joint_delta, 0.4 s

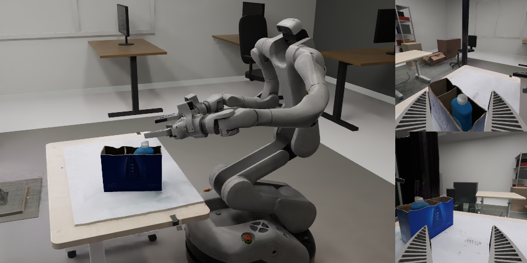R joints -96 -8 -3 -133 4 -24 10, 422 -124 180, 94 29 -14, 30 -95 1, 118. L joints 33 57 30 -80 -49 16 -53, 537 176 265, 51 -80 -30, -84 -54 0, 118. Base. Camera 941 1645 817, -34 -88 -34, -93 36 0

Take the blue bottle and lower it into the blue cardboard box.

done
